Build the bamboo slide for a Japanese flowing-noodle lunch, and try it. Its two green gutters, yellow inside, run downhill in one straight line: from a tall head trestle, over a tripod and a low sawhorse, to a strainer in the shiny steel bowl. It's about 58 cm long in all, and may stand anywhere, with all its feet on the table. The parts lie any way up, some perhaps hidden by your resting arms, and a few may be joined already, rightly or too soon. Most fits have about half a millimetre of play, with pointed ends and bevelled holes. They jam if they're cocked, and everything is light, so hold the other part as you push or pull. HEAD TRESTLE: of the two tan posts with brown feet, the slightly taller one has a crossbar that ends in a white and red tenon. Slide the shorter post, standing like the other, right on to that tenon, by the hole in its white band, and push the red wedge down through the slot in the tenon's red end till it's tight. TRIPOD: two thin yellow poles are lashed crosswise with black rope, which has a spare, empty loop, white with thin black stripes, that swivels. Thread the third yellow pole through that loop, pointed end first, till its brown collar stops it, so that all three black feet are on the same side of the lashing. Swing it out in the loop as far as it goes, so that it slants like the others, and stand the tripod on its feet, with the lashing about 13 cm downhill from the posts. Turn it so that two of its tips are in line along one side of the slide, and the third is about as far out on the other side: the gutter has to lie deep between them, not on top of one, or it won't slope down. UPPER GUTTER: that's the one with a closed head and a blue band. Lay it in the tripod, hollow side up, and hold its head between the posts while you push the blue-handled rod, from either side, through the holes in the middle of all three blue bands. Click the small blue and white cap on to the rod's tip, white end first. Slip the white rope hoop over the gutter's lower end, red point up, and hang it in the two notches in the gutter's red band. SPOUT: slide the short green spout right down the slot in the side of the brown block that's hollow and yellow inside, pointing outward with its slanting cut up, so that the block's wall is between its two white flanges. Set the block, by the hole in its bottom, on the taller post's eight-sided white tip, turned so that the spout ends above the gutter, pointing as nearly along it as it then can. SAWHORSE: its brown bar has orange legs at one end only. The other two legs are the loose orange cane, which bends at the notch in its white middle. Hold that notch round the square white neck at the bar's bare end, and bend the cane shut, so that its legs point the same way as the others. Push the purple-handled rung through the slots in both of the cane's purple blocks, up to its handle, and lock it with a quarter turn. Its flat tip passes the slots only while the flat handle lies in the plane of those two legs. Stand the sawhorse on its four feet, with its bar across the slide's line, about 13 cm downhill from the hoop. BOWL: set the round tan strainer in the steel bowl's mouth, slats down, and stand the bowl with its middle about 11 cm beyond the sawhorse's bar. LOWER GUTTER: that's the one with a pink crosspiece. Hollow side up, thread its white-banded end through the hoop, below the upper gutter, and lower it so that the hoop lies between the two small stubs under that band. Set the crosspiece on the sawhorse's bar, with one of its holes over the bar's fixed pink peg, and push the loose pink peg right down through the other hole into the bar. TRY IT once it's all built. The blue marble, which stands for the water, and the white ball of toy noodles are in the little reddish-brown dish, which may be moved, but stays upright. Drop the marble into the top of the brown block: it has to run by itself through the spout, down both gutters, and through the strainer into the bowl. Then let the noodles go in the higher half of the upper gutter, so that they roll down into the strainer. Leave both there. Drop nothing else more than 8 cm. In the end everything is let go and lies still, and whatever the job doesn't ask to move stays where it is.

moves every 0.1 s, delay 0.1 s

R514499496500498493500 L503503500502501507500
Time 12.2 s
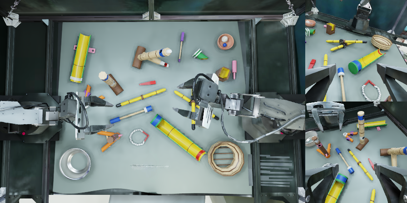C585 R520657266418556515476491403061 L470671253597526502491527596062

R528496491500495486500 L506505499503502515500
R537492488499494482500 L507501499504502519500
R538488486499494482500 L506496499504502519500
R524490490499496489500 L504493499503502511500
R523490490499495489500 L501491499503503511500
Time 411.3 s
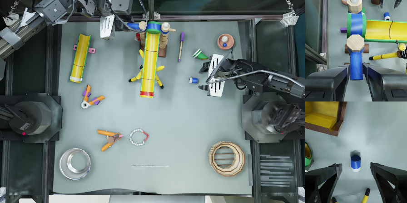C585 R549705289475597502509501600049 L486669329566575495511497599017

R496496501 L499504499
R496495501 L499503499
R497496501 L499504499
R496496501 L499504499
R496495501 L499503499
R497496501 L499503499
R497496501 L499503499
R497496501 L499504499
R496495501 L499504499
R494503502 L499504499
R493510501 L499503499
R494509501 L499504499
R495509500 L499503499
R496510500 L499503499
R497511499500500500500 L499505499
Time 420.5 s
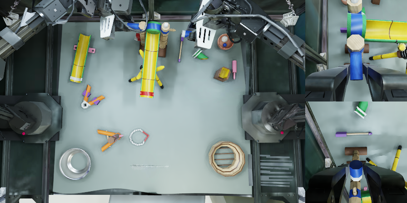C585 R532673323474597505513498599022 L486669329566575495511497599017

R499490501 L499504499
R499491500501500501490 L499504499
R500491501 L499504499
R499491501 L499503499
R499491502 L499503499
R498490503502500502490 L499504499
R498490502 L499504499
R498490502 L499503499
R498491503 L499503499
R498490503502500502490 L499504499
R498490502502500502490 L499504499
R499490503502500502490 L499503499
R498490503502500502490 L499504499
R498491502 L499504499
R499490503502500502490 L499503499
R498491503502500502490 L499503499
R498492504502500502490 L499504499
R497493503502500502490 L499504499
R497492503503500502490 L499503499
R498493503 L499504499
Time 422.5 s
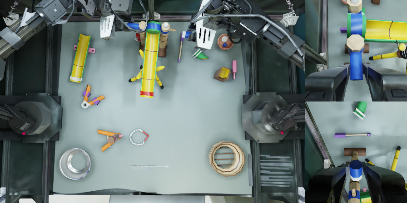C585 R532673322475597505513499599022 L486669329566575495511497599017

R498492503 L499503499
R499492502 L499503499
R499492502 L499503499
R499492501 L499504499
R499492501 L499503499
R499492501 L499503499
R499492501 L499504499
R499492502 L499503499
R499492502 L499504499
R499492501 L499503499
R499492502 L499504499
R499492502 L499504499
R499492502 L499503499
R499492502 L499504499
R499491502 L499504499
R499490502 L499503499
R498487502503500502490 L499504499
R498487503503500503490 L499503499
R497487503503500503490 L499504499
R497487502503500503490 L499503499
R498488503503500502490 L499504499
R499490502 L499504499
R499491501 L499503499
R499492501501500501490 L499504499
R499493500 L499504499
R499492501 L499503499
R498491502 L499503499
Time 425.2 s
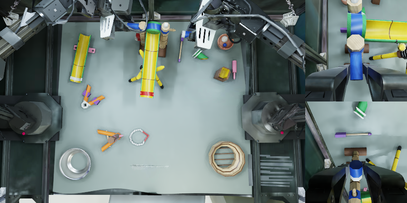C585 R532673322475597505513498599022 L486669329566575495511497599017

R498491502 L499503499
R498491502 L499504499
R498491503502500502490 L499504499
R498491503502500502490 L499504499
R498492502 L499503499
R498492502 L499503499
R499492502 L499504499
R498491502502500502490 L499504499
R498491503503500502490 L499504499
R499492502 L499503499
R498491502 L499504499
R499492501 L499503499
R499492501 L499504499
R499492501 L499504499
R499492501 L499504499
R499492501 L499504499
R499492501 L499503499
R499492501 L499503499
R499492501 L499504499
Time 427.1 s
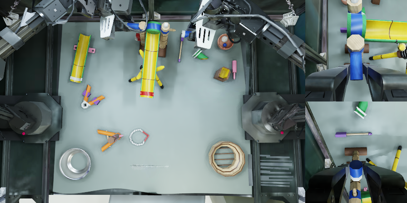C585 R532672323474596506513498599022 L486669329566575495511497599017

R499494501 L499503499
R499496500 L499504499
R499497501 L499504499
R499496501 L499503499
R499497501 L499504499
R499497501 L499504499
R499496501 L499503499
R499497501 L499503499
R499497501 L499504499
R499497501 L499503499
R498496501 L499504500
R499497501 L499503499
R497497501 L499503499
R494497503500499501490 L499504499
R493498503 L499504499
